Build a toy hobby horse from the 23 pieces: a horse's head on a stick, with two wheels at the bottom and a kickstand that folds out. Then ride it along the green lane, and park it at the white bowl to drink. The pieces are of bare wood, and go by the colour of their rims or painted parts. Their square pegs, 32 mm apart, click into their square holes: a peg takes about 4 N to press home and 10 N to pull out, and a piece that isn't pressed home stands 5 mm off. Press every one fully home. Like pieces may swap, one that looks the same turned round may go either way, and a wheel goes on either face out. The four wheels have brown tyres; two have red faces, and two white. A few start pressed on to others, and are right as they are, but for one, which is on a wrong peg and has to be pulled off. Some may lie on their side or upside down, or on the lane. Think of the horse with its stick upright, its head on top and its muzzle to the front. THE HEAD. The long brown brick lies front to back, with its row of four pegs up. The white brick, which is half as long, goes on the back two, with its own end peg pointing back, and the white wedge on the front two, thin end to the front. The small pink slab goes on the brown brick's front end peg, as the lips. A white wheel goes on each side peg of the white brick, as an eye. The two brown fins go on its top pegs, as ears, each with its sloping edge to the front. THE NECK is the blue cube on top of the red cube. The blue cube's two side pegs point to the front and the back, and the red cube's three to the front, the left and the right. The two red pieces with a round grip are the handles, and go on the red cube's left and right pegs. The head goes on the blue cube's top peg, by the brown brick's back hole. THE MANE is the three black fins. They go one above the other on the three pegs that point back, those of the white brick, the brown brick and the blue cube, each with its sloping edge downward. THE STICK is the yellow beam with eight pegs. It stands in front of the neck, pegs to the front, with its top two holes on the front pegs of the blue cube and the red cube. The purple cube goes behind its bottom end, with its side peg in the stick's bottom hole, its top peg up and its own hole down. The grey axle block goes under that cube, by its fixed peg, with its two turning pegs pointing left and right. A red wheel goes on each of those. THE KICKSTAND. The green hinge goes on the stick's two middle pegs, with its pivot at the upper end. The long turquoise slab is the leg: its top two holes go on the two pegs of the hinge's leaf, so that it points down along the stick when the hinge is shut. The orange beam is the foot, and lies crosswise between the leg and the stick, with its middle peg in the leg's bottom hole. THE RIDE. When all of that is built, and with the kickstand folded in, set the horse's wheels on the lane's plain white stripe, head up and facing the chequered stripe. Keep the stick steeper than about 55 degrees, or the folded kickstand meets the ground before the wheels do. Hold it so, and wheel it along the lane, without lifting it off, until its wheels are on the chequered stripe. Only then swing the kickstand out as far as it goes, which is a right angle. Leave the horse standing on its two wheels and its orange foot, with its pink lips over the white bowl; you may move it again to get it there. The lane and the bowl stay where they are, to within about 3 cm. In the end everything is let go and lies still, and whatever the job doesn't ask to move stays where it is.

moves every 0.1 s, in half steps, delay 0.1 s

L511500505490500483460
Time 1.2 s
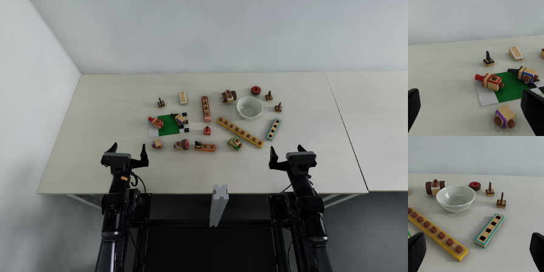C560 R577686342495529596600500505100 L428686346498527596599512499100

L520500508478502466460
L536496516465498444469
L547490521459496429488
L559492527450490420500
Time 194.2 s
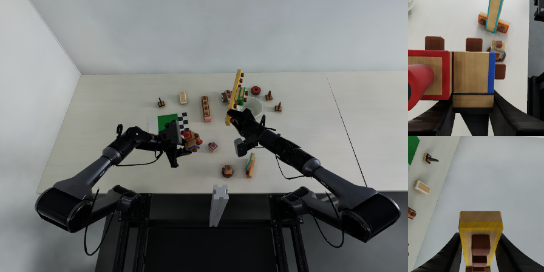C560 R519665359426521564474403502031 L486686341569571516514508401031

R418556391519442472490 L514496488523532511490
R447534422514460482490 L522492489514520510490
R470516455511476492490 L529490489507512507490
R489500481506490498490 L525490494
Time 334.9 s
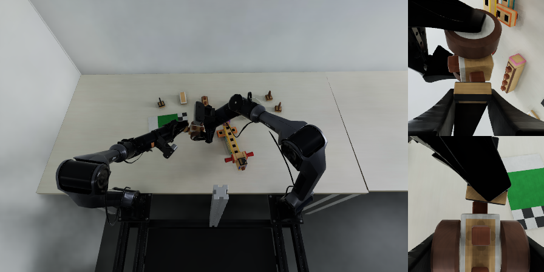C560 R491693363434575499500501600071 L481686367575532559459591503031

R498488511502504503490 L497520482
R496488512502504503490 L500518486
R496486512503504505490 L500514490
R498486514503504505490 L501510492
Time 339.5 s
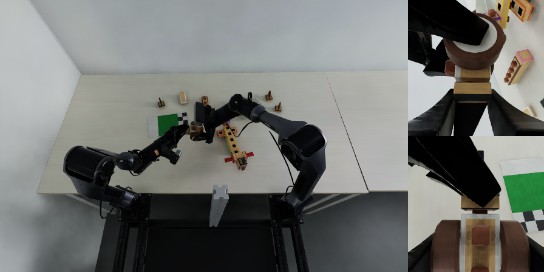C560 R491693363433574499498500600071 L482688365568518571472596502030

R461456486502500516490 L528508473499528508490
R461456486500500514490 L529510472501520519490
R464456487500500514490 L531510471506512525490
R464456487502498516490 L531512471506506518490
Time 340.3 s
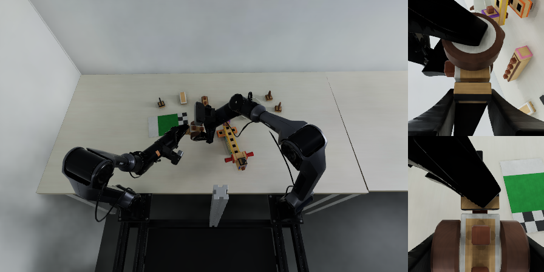C560 R490693363433574498497500600071 L481687365566519573469595503030

R500504497497502500490 L490496500501506502490
L494498499
L497500500503502505490
L498498501503500505490
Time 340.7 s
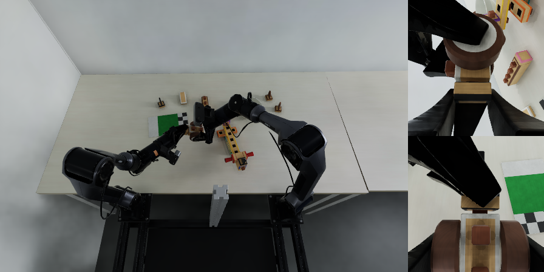C560 R490692363433574498498500600071 L481687365568519570471596502030

L498498501505500504490
L498500501503500505490
L498498501506500505490
L498498501505500504490
L498498501505500507490
R492490499500500503490 L504502495506504505490
R482480496500500507490 L512506489508506504490
R475472493503500510490 L520508483508510504490
R467462489502500513490 L529510479507514507490
R458452483500500517490 L537510469499518506490
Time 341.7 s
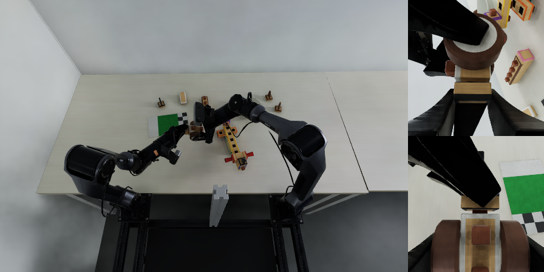C560 R490692363433574499497499600071 L481687365568517571472596504030

R448440478499500520490 L544512462493522505490
R449442480499500520490 L539516462495530503490
R451442483501500519490 L535518463498538504490
R451442483503498518490 L536514465504528517490
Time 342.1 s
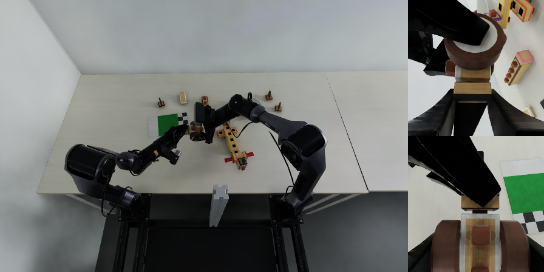C560 R490693363432574499499500600072 L481688365570518569473596503031

R453442482503498518490 L538510463510516527490
R453442482503496518490 L541514461511506522490
R453442482503496518490 L541518461511504512490
R465462485502496513490 L528510473507512503490
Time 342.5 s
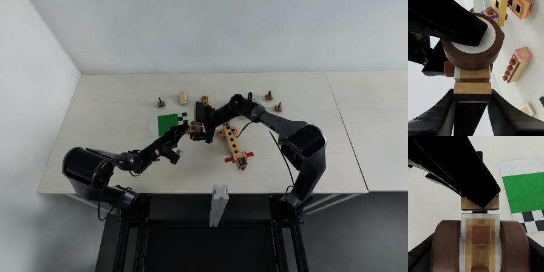C560 R490693363433574498497499600071 L481688365565519574469595502031

R480478492499500508490 L515502487504518499490
R490490497497504502490 L501498494503514500490
R502504499496502498490 L488492501504506502490
L493494500505504504490
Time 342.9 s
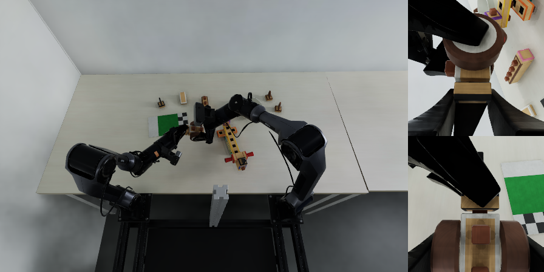C560 R490693363432574498497500600071 L481688365568517572472596503031

L497496500506504505490
L498496501506502505490
L498494501506502505490
L498494501506500505490
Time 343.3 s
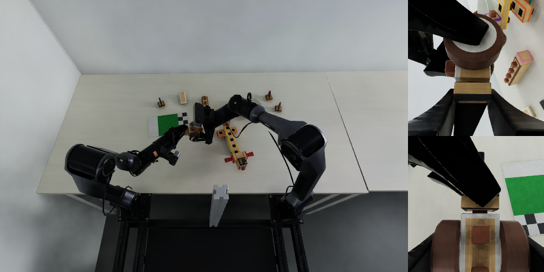C560 R490693362432574498497500600071 L481688364568517571473596503031

R504500502 L498496501506500505490
R504500502 L500496503506500505490
R504500502 L500496503506500505490
R494492499500500503490 L505494504502502503490
R488486496502500506490 L511492505500502503490
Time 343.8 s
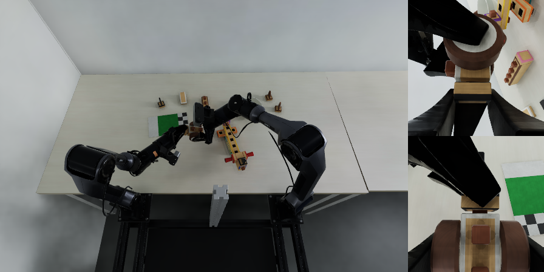C560 R489692362432574498497500600071 L480688364568517571473596503031

R482480496502500506490 L517496500500504503490
R477474492501498509490 L525500494500506503490
R469468488503498510490 L527504486499510498490
R462462485504496512490 L529508479498514494490
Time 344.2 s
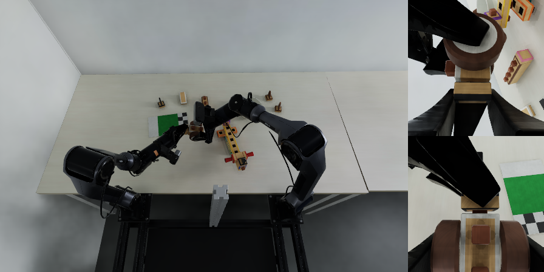C560 R490692363432573498499501600071 L481687365567518572472596501031

R462464485504496512490 L528506480499520498490
R464464484504496512490 L526502481498524504490
R464464484504496512490 L526502481500518514490
R464464484504494512490 L528502480502508520490
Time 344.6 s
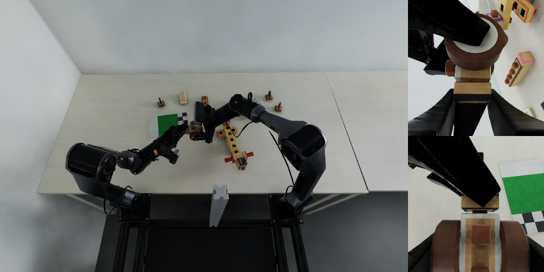C560 R490692363432573499499501600071 L481687366569518570473596502031

R464464484504494512490 L527504479504502512490
R464464484505494511490 L527506479505500504490
R475478489505496507490 L518502487503506498490
R487490492502498503490 L511498495501510494490
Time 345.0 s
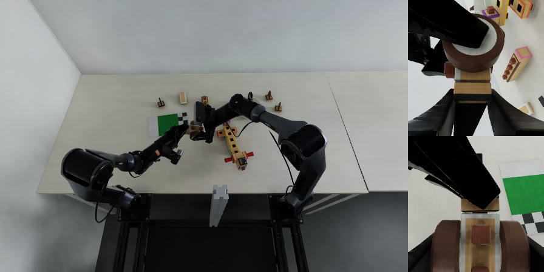C560 R490692363432573499498500600071 L481687365565519573470595501031

R494498495500498500490 L499496498500508497490
R501506494499498498490 L490492503500504497490
R499504496 L492494503
R499504496 L495494503
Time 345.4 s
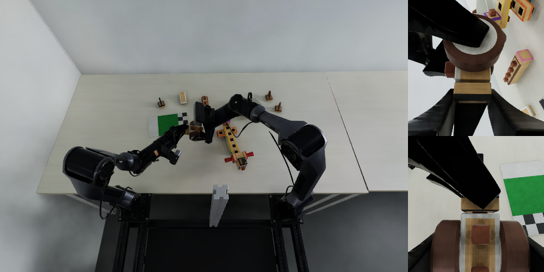C560 R489692363432573498498501600071 L481687365568519571472596502031

R500504497 L496494505
R502504499 L496494505
R500504497 L496494505
R500504497 L496494505
R500504497 L496494505
R502504499 L498494504
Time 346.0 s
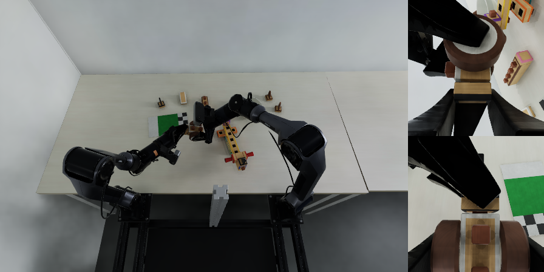C560 R489692363432573498498501600071 L481687365568519571472596502031

R499506496 L499492506
R500508493 L500488507
R499508491 L500488510500498500490
R497510490503498498490 L503488510
R499512488 L504488509
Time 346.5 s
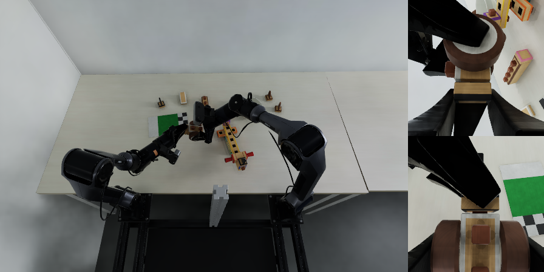C560 R489692363431573499499501600071 L480687365568520571471596501031

R496506488503496498490 L505486507
R495504486504494499490 L506484505
R495506486503494498490 L506484505
R495506486503494498490 L506484505
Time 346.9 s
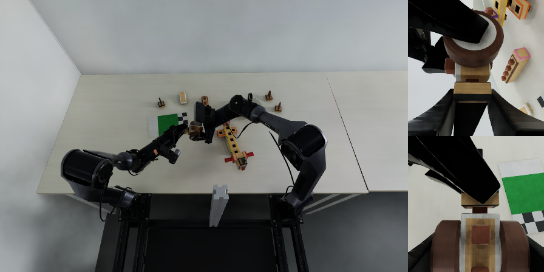C560 R490693363431573500500501600071 L480687366567521571470595500031

R495504486503494498490 L505486504
R495506486502494499490 L505486504
R495506486502494499490 L504488502
R496506488502494499490 L504488502
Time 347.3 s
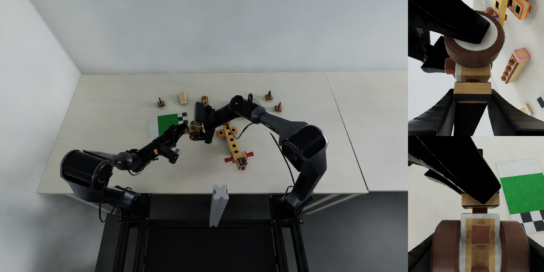C560 R490692364432573501501499600071 L480687366567521571470595500031

R496504491 L502488503
R496504491 L502490503
R496504491 L502490503
R496504491 L502490503
R496504491 L502492503
R491500491498494501490 L504494499
R489496491497494502490 L508496497503504498490
R483490490498494504490 L514498492503508498490
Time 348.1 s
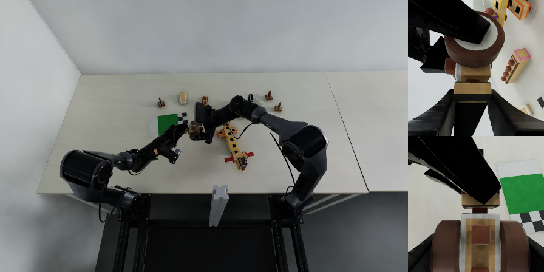C560 R490692364432573501500498600071 L481687366567521571470595500031

R476484487497492507490 L521500488502510499490
R468478486498492511490 L523502484502512499490
R464472484499492513490 L528504480502514499490
R464472484498494511490 L528504480500514500490
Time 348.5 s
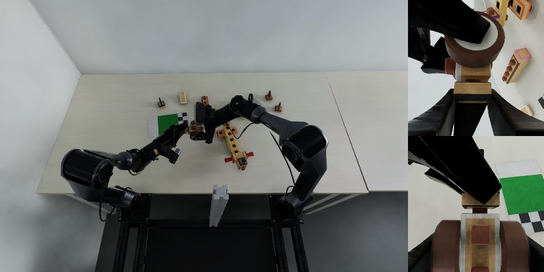C560 R490692364431573501499497600071 L481687366567520571470595501031

R466474483499494508490 L525504480500516500490
R466474483499494508490 L525504480500514503490
R464472481497496507490 L525504480500512503490
R472482485496496505490 L520502486500508500490
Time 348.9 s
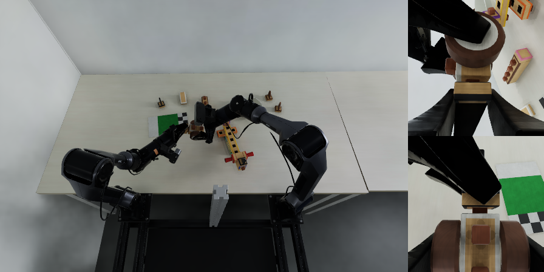C560 R490692364431573501499497600071 L481687366567520571470595501031

R481490487496496505490 L513498491502506499490
R488498486495496503490 L505496497500504497490
R496506491496496501490 L498492501502500496490
R496506491496496501490 L500492500
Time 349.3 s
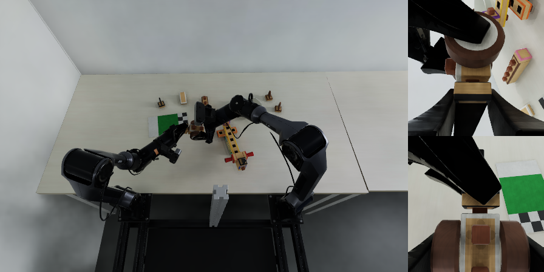C560 R490692364432573501499497600071 L481687366567520571470596501031

R495504489496496501490 L500494500
R495504489496496501490 L500494500
R495504489496496501490 L502494499
R495504489496496501490 L502494499
R495504489496496501490 L502494499
R495504489496496501490 L502494499
R495506489496496501490 L502494499
R489498488495496503490 L507498495502504499490
R482492486495494503490 L512500489502506499490
R473484482495494506490 L518502484500510500490
R464474481495494511490 L525506480501514502490
R462470481496494512490 L527508476501516502490
R458464478495494513490 L530508474501518502490
R456464480495492513490 L530508474501518502490
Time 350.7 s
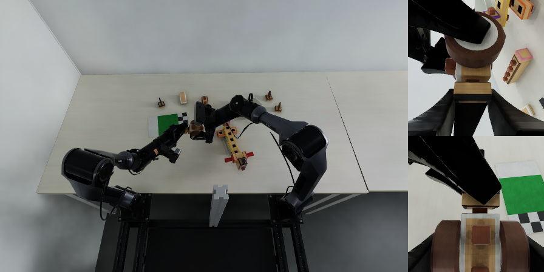C560 R490692364431573501499497600071 L481687366568520571471596501031

R457464477495492513490 L531508471502518503490
R457464477495492513490 L531508471502518503490
R459466477494494512490 L529508472502518503490
R459468477494494512490 L529510472502518503490
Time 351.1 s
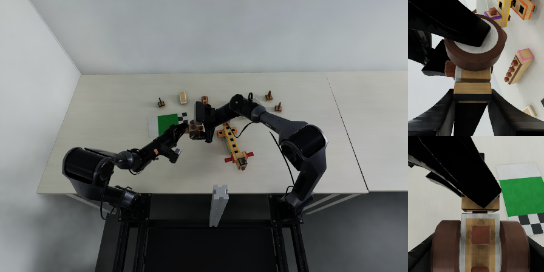C560 R489692364431572501498498600071 L481687366568519571471596502031

R462468478494494512490 L528510473502516503490
R462468478495494511490 L528508473502516503490
R462466478496494512490 L528508473502516503490
R462466478496494512490 L528508473501516502490
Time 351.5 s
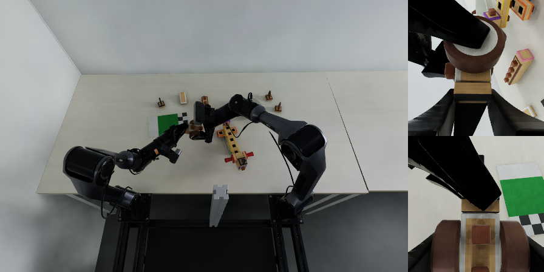C560 R489692364431572500498498600071 L481687366568519571471596502031

R462466478495494511490 L528508473501516502490
R462466478494494512490 L528508473501516502490
R462466478494494512490 L526508471501516502490
R462466478495494513490 L526508471501516504490
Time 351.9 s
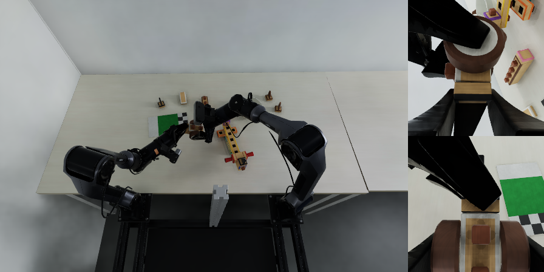C560 R489692364431573500498498600071 L481687366568519571471596502031

R462466478495494513490 L526506471502516503490
R472478481496496508490 L521502481501512502490
R482490486496496505490 L512500489500506500490
R495500489496498501490 L501496494500502500490
R506510491494498499490 L493492500500500497490
R504508492 L494492499
R503508490 L496492498
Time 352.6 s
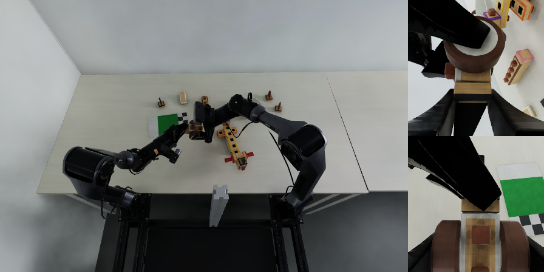C560 R489692364431572500498498600071 L481687366568519570471596502031

R504508492 L497494500
R505508494 L497494500
R505508494 L497494500
R505508494 L497494500
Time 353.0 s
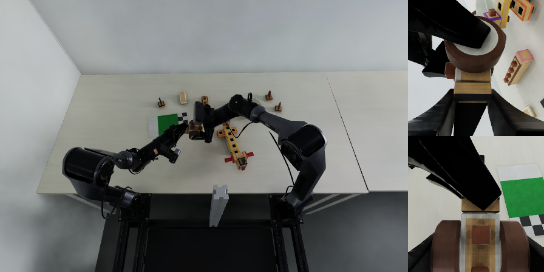C560 R489692364431572500498498600071 L481687366569519570471596502031

R505508494 L498494501
R505508494 L498494501
R505508494 L498494501
R503508493 L498496501
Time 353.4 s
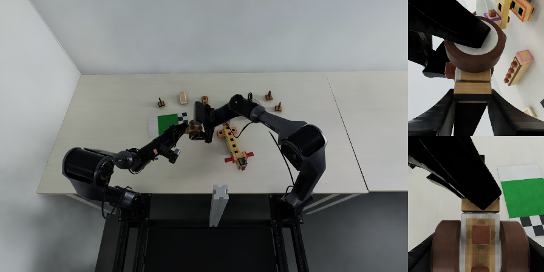C560 R489692364430572500498499600071 L481687366569519570471596502031

R503506493 L498496501
R502506496 L498496501
R502506496
R502506496
R502506496
R502504496
R502504496
R500504497
R500504497
R500504497
R500504497
R502504499
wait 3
R502502499500500500520
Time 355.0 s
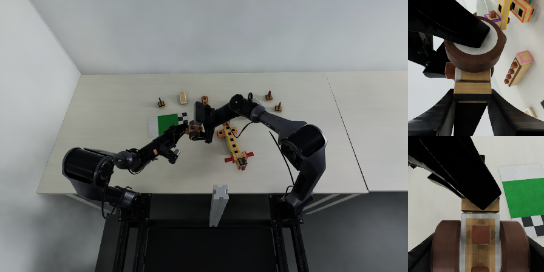C560 R489692363430572499498499600071 L481687365569519570471596502030

R502502499500500500520
R500502500500500500516
R495486511507502503500 L496516501493498505490
R495482513508502504500 L496522501492496506490
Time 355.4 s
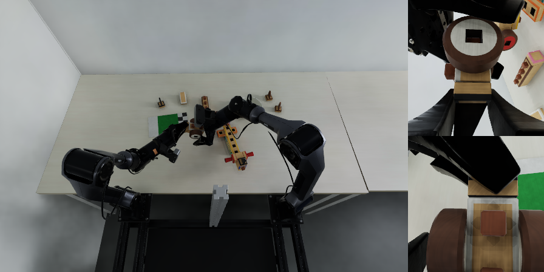C560 R490695361432573495496503600090 L482683365570514570475596506030

R495482513507502503500 L496522501492498506490
R496482512507502503500 L496520501492498506490
R504472512505502504500 L496518501493498505490
R513464511505502504500 L499512498
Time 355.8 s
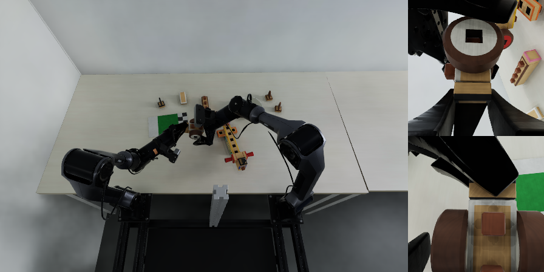C560 R490694362432573496496502600090 L481686366569518570472596504030

R534444513505504504500
R550430516505504504500
R561408540511516505500
R561394562519526506500
